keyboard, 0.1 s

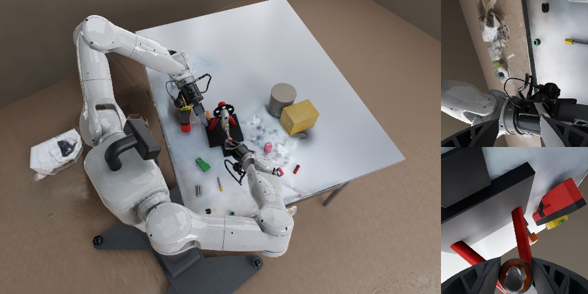R 42 1088 668, -45 42 79, -83 -51 -21, 26. L -60 933 654, 43 50 -76, -3 84 53, 42. Camera 1199, 0 86 51, 100 0 0

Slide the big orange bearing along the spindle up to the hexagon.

R> w2 x26
